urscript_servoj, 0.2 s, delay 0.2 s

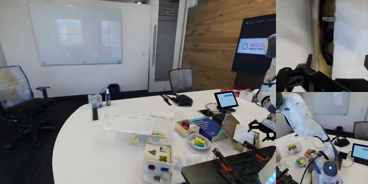R joints -41 49 -13 -115 71 149 -58, 340 -420 63, 30 16 -94, 80 49 34, 88. Camera -164 604 670, 90 -28 -35, -29 -96 2
servoj([-0.7138, 0.8470, -0.2212, -2.0083, 1.2357, 2.6055, -1.0109])
rq_move(0)

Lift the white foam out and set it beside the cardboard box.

servoj([-0.7516, 0.8137, -0.1890, -2.0366, 1.2577, 2.5415, -1.0323])
rq_move(1)
